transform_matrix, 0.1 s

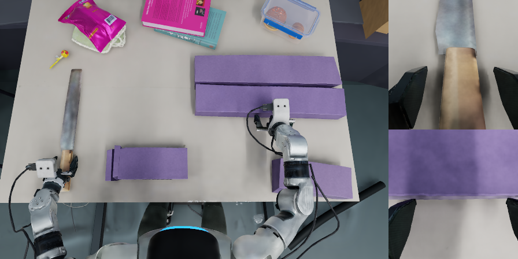R 401 -280 44, 61 1 -79, 0 -100 -1, 83. L 242 395 17, 83 1 -56, 3 -100 3, 61. Camera 151 7 854, 24 -4 -97, 2 -100 4
right matrix: 0.791 0.004 0.611 0.401 -0.005 -1.000 0.013 -0.280 0.611 -0.014 -0.791 0.044; gripper: 0.083
left matrix: 0.562 0.033 0.826 0.242 0.044 -0.999 0.011 0.395 0.826 0.030 -0.563 0.017; gripper: 0.061

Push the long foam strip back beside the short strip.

right matrix: 0.779 0.019 0.627 0.407 0.008 -1.000 0.020 -0.278 0.627 -0.011 -0.779 0.048
left matrix: 0.566 0.023 0.824 0.245 0.023 -1.000 0.013 0.395 0.824 0.012 -0.566 0.016; gripper: 0.062
